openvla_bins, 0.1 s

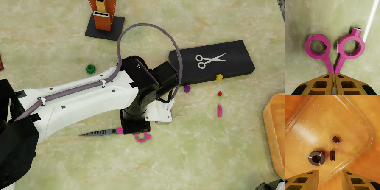R 460 78 678, -4 42 91, 72 -62 32, 27. L -26 79 685, -6 43 90, 13 90 -42, 2. Camera 707, 4 -42 -91

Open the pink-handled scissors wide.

128 128 128 128 128 128 76 128 128 129 127 127 128 5
